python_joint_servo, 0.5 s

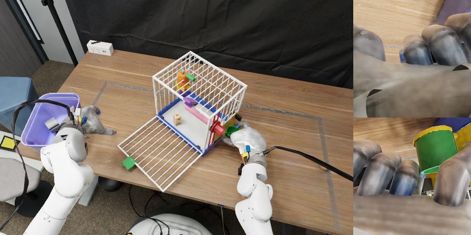R joints -65 -16 -15 -109 -47 -27 5, 586 -151 72, 43 54 -72, -77 64 2, 64, tips -53 -133 220, -58 -216 221, -19 -163 137, 1 -168 131, 22 -172 125. L joints 72 22 7 -142 87 55 -61, 454 311 178, 26 -22 -94, 61 79 -2, 92, tips -53 115 214, -58 226 215, -11 152 137, 10 155 132, 31 158 127. Camera 35 -43 880, 58 12 -80, 21 -98 0
right.servo_j([-1.135, -0.280, -0.266, -1.901, -0.823, -0.468, 0.094])
right.gripper.move(0.064)
right.move_thumb(-0.053, -0.133, 0.220)
right.move_index(-0.058, -0.216, 0.221)
right.move_middle(-0.019, -0.163, 0.137)
right.move_ring(0.001, -0.168, 0.131)
right.move_little(0.022, -0.172, 0.125)
left.servo_j([1.261, 0.383, 0.122, -2.480, 1.521, 0.957, -1.066])
left.gripper.move(0.092)
left.move_thumb(-0.053, 0.115, 0.214)
left.move_index(-0.058, 0.226, 0.215)
left.move_middle(-0.011, 0.152, 0.137)
left.move_ring(0.010, 0.155, 0.132)
left.move_little(0.031, 0.158, 0.127)

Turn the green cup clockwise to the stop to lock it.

right.servo_j([-1.136, -0.291, -0.256, -1.899, -0.815, -0.457, 0.109])
right.gripper.move(0.032)
right.move_thumb(-0.051, -0.139, 0.220)
right.move_index(-0.056, -0.212, 0.221)
left.gripper.move(0.095)
left.move_index(-0.058, 0.225, 0.215)
